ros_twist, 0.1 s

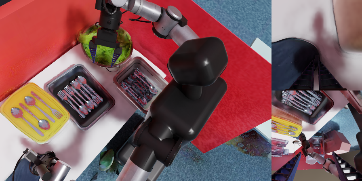R 377 67 388, -32 51 -80, -84 -54 0, 79. L 338 551 18, 59 4 -81, 6 -100 0, 11. Camera 117 422 1176, 7 -41 -91, -75 -62 22

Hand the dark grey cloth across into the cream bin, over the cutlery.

right_twist: {linear: {x: 0.000, y: 0.000, z: 0.000}, angular: {x: 0.00, y: 0.00, z: 0.00}}
right_gripper: {position: 0.080}
left_twist: {linear: {x: -0.024, y: -0.006, z: 0.043}, angular: {x: -0.01, y: 0.06, z: -0.01}}
left_gripper: {position: 0.000}
